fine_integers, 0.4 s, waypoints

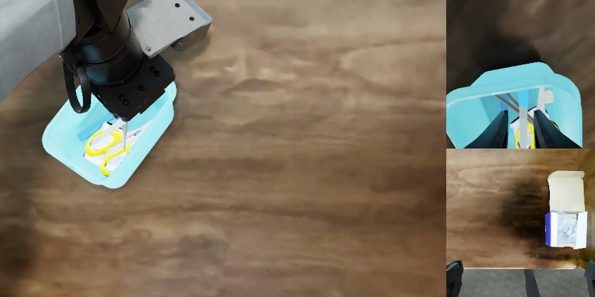R 275 -260 309, 47 -2 -88, -1 -100 2, 90. L 413 150 62, 3 1 -100, -71 -71 -3, 19. Camera 148 -2 700, 30 8 -95, 2 -100 -8
27488,-26008,30933,30313,-19,7485,8960,41307,15000,6160,-28838,11954,-440,1876

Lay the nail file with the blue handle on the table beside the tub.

27489,-26009,30936,30312,-19,7486,8960,41099,15043,2385,-28824,11952,-83,1828
